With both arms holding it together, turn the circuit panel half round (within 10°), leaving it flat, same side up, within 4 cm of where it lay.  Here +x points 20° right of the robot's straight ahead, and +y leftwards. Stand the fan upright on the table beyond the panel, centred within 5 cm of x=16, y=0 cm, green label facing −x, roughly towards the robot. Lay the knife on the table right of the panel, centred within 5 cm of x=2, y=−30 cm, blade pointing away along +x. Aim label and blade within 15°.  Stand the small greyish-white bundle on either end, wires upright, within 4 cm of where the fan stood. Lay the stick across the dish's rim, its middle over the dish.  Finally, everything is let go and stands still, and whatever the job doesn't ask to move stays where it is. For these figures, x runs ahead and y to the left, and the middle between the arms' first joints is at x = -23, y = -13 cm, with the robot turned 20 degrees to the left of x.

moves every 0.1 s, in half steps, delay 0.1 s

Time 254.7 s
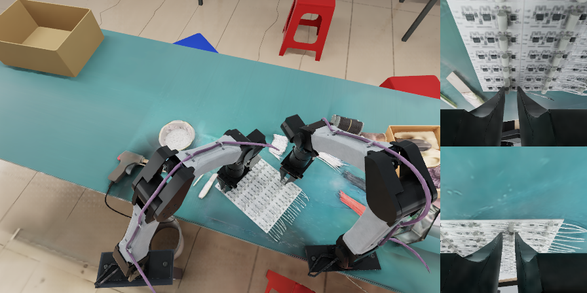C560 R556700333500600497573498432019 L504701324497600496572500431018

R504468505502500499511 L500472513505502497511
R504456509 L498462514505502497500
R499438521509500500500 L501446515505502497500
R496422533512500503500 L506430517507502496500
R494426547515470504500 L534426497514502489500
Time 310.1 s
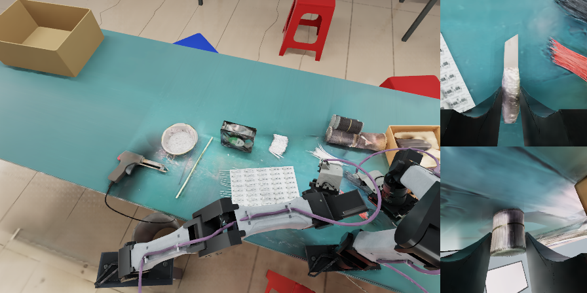C560 R642696298539590480583475550041 L582693314536570561593480469021

R489516481485494505490 L482542500502496513490
R489516481486494507490 L486536498501498511490
R489516483487494506490 L492522497501498506490
R489516483487494506490 L498506496
R491512486489496505490
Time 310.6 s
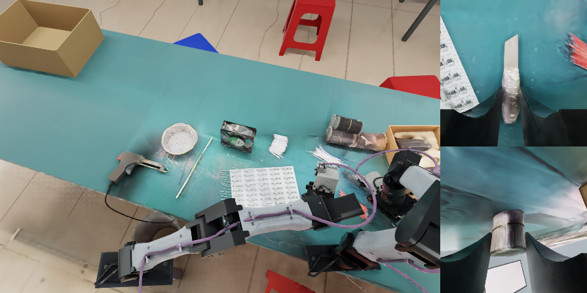C560 R642696297539590479582476552041 L580699314531572562594485471021

R490510489491498504490
R491510491494500505490
R490510494498500505490
R491510495499500507490
R491508495
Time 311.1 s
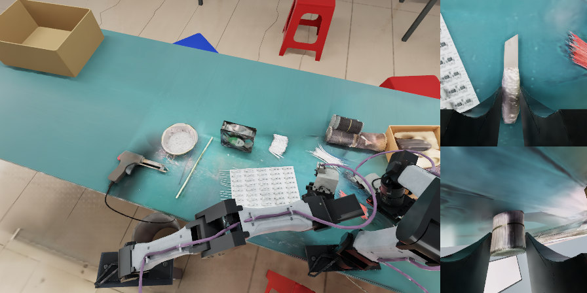C560 R643696296540588476581477554041 L579699314530572563595485471021

R491508495
R491508495501502506516 L500496500499500498514
R492508497501502506516 L500496500
R490506498501500506530 L500492500500502500506
R504492507504500498518 L496492502
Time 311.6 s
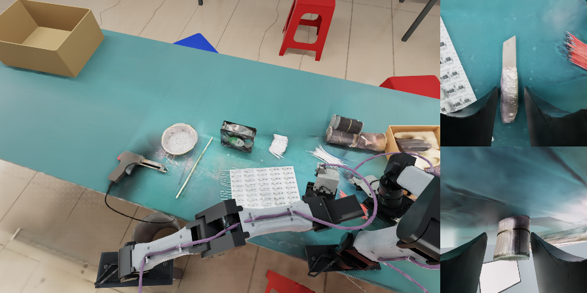C560 R640698295536590475582482555059 L580699314531571563594485471033

R509476509504500494510 L498486501498502501510
R512464507504502494500 L500480500497502499512
R517448512506502490500 L503468501497502499507
R522432523512500488500 L505458502
R527424527514500487500 L511440504498502492500
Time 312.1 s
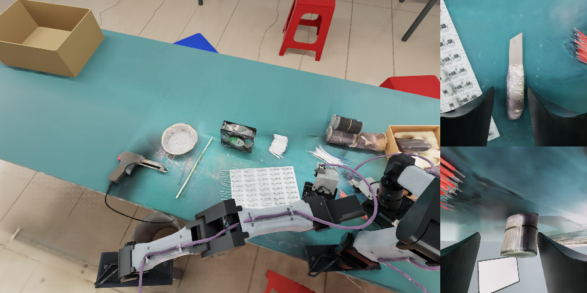C560 R638697292532590471583488555072 L578698314528573563595488471041

R527422527514500487500 L509434505500502491500
R526424525516508492500 L469422510493492495500
R523424524522514496500 L435404518488480495500
R523426524538528506507 L412384521486472489500
R520428523549540514507 L404368531485466483500
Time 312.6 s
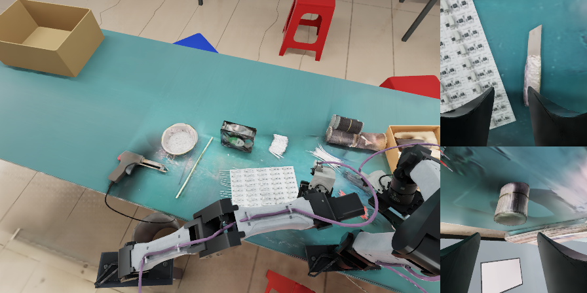C560 R639686293528592473585488551073 L569694313519577561597496476041

R517430525559546516509 L396372533484464481500
R512432530562546519506 L396390528483464484500
R508438530559540516507 L392408524480464487500
R509442531554534509500 L392418524480464487500
R507456528539522503500 L388428530480464485495
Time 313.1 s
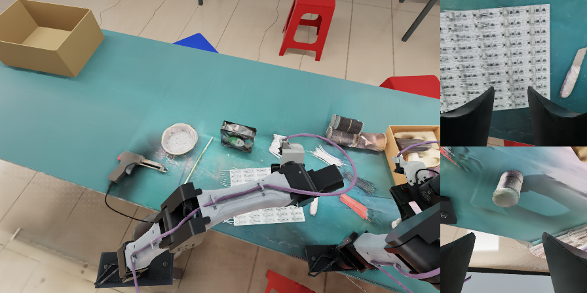C560 R640676294508600495598493520086 L545677319503583556600496500041

R510464524527512496500 L385434534479464484495
R511470519516506492500 L383448539479464484500
R515470513511504490500 L384460541478464486500
R518470509510506488500 L387476542478466486500
R520470508507506488500 L390488544478468486500
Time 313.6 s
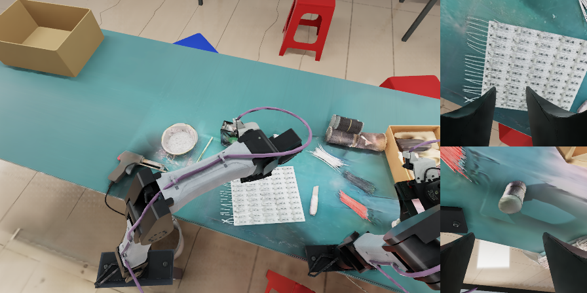C560 R639675296503600506599496514086 L520670329490589544596497526037

R514474506505504488500 L394500547478470486500
R508486503504502494500 L398506552480472485500
R504494498 L401514553481474485500
L406516554483478484500
L409518555483480484495
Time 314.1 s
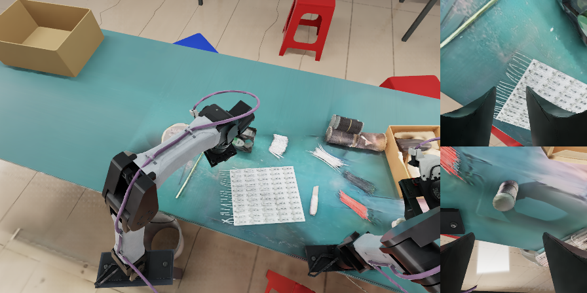C560 R641671297507599509599492512086 L496676342483595526586502551037

L413522558483480484495
L421540552482482486500
L432558547480484487500
L463566529488494488500
L486566513495502489500
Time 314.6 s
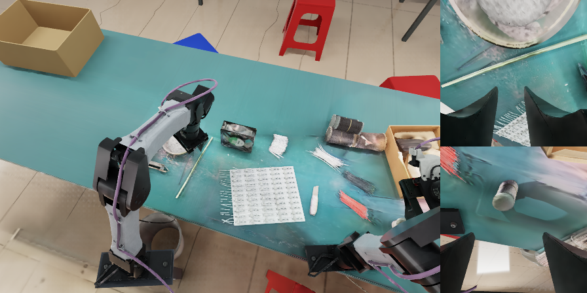C560 R641671297507599509599491512086 L476685354484598513574503567033

L499556498496504491500
L505550491495506494500
L505532493495504494500
L504516494495504494500
L505504496497504495500
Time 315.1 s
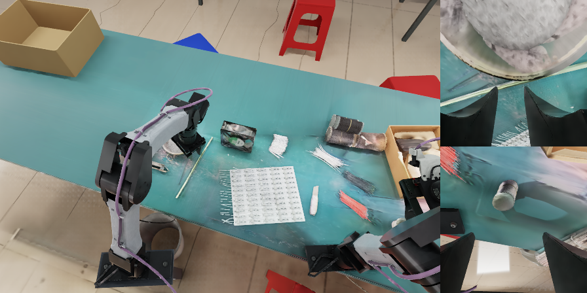C560 R641671297508599509599491512086 L475695355485598512574503567033

L505502496499504494500
L505502496499504494500
L503502496499504494500
L504498498500504496500
L503496501
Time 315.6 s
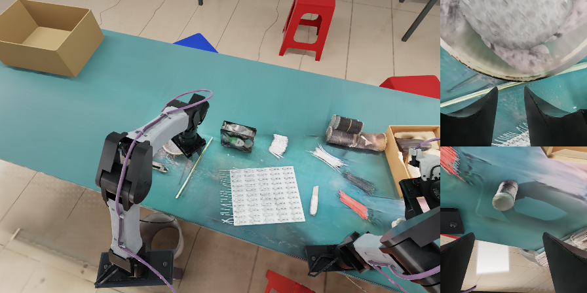C560 R641671297508599509599491512086 L475696354487598511575503566033

L503494501
L501494502
L501494502
L499494503
L498494501
L498494501
L498494501
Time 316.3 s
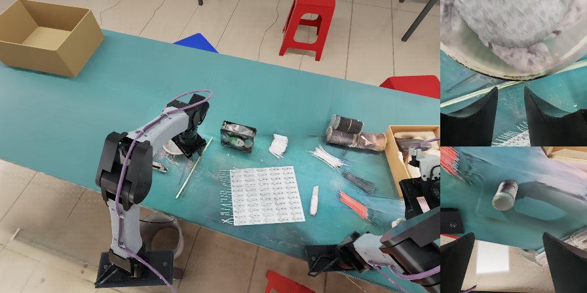C560 R641671297508599509599491512086 L476696354488599511576502565033

L499494503
L499492503
L499494503
L499494503
L499494503
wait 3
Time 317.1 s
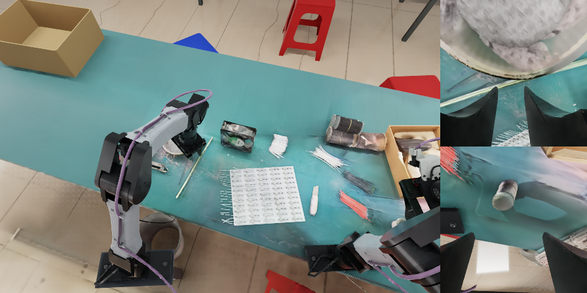C560 R641671297508599509599491512086 L476695354488599511576502565033

hold
L499500507
L496500515
L493500521
L492500529
L490504525
L490512520
L490518516492502502500
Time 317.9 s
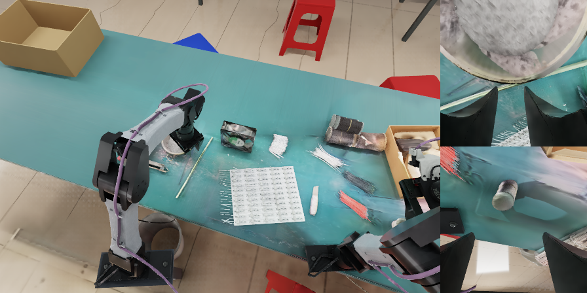C560 R641671297508599509599491512086 L474692359489598515575498566033

L490524516492502502500
L494526510492502502500
L500528504492502502500
L501528502492502502500
L501528502492500502500
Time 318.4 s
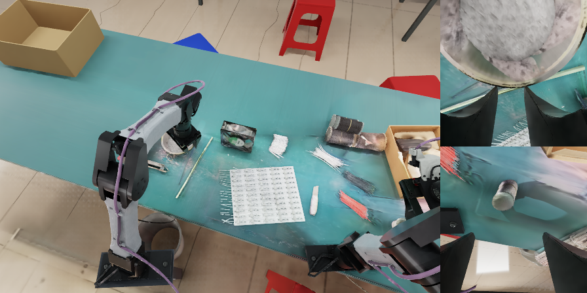C560 R641671297508599509599491512086 L472692361489598515575499566032

L501528502492500502500
L501528502492500502500
L500524500493500504500
L500514500
hold
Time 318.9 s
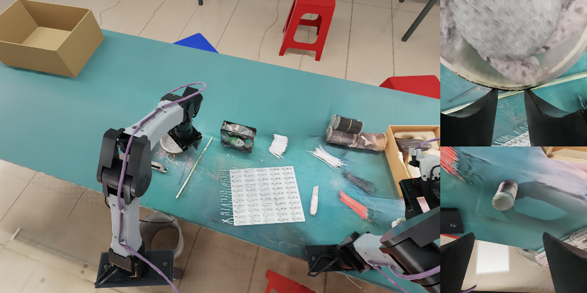C560 R641671297508599509599491512086 L472695361489599511576501565032

hold
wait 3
L506496490
L515490481
L518486469503514501500
L522482458505528502500
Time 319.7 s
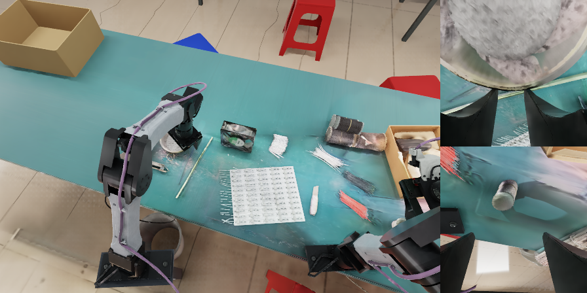C560 R641671297508599509599491512086 L472695360488599511576502565032

L517476452508550503500
L510464462514566502500
L502462463515576504500
L499468461515582504500
L500472458513584505500
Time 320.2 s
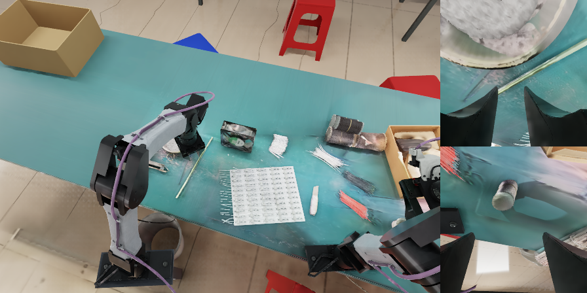C560 R641671297508599509599491512086 L475694353492598518593501538032

L499474456513586505500
L503474456513588500500
L507474454513588498500
L509480455511586495500
L510488457510584493500
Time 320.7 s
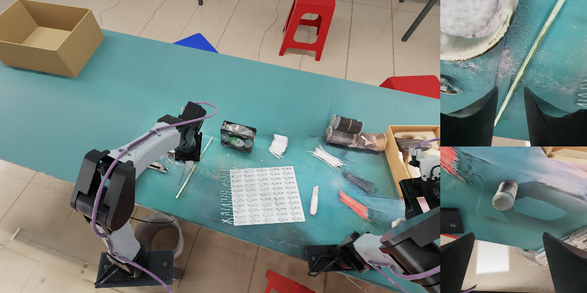C560 R641671297508599509599491512086 L473691348501596529599503489032

L512502465505562493500
L512514474504540494500
L513510480502522495500
L511502481499514494500
L513494485501508493500
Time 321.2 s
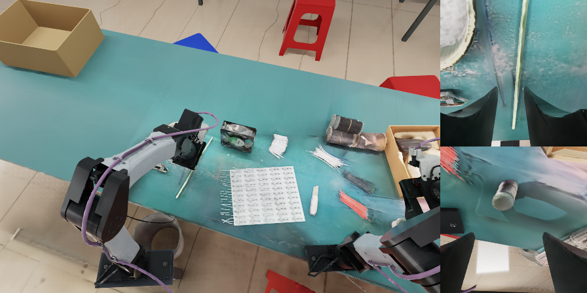C560 R641671297508599509599491512086 L472694344509595529592503461032

L513494485501506493500
L513494485501506493500
L513494485501506493500
L512492488501506493500
L511490495502504495500
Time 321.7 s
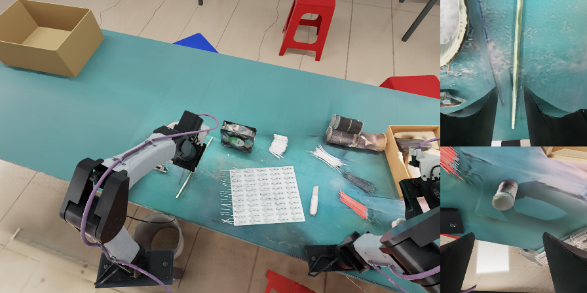C560 R641671297508599509599491512086 L473694343511595529591502459032

L505494497
hold
hold
hold
hold
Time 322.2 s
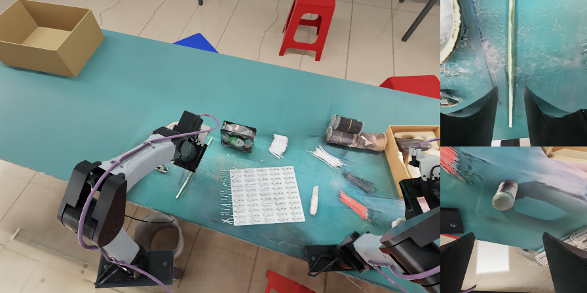C560 R641671297508599509599491512086 L474693342513595529591500458032

hold
L498510501
L497522499
L493538495498502501500
L491548491496504502500
L492546493
L492540493495502503500
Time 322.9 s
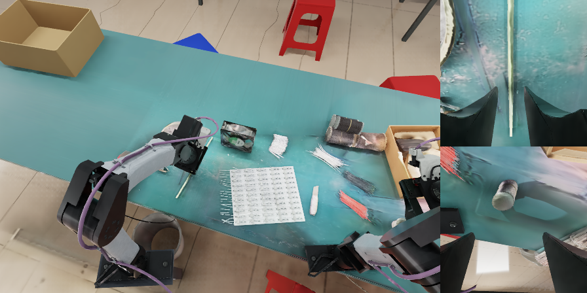C560 R641671297508599509599491512086 L474697343515594531590500457032

L493534495495500503493
L490532494493498504493
L491528495491498504491
L493526495491498504495
L493526495491498504492
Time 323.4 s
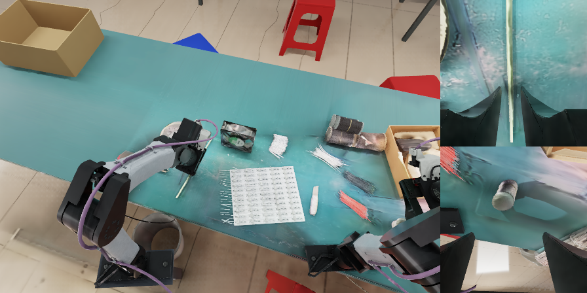C560 R641671297508599509599491512086 L474699342516593532590500456023

L492524497493498504495
L492524497493498504493
L494518496495498503495
L496512497496500502494
L496512500
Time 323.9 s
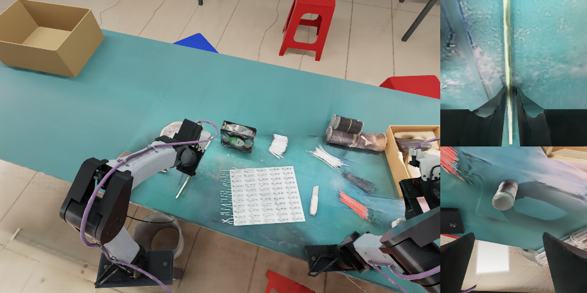C560 R641671297508599509599491512086 L474700342516594530590499455012

L493512499
L493512499
L493514499
L493514499
L493514499498498505491
L493514499498498505491
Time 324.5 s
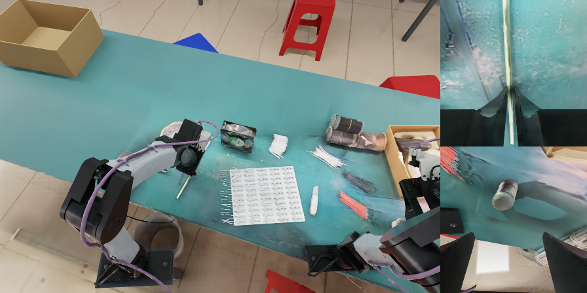C560 R641671297508599509599491512086 L475700342516594530589499455007

L493508499497498504495
L493500499497498504495
L493482499497498504495
L493462499
L495444504
L500428513507498501495
